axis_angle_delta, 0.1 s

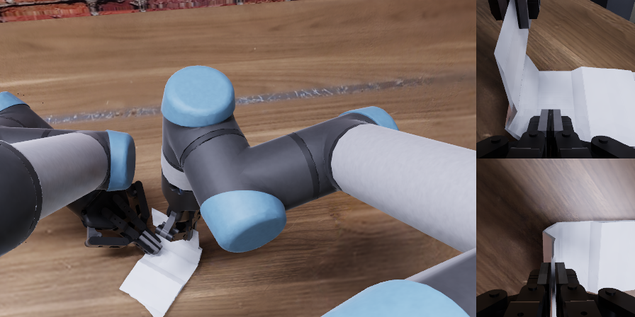R 464 34 88, 2 11 -99, -77 63 5, 4. L 484 94 22, -54 -65 -54, -77 64 0, 1. Camera 9 32 888, 57 -9 -81, -16 -99 0

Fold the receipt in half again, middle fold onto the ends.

right position: -0.8 0.6 0.3; rotation: -0.62 -0.79 -0.01 4.9; gripper: 0.0
left position: -0.1 0.1 -0.2; rotation: 0.72 0.48 -0.50 0.3; gripper: 0.0
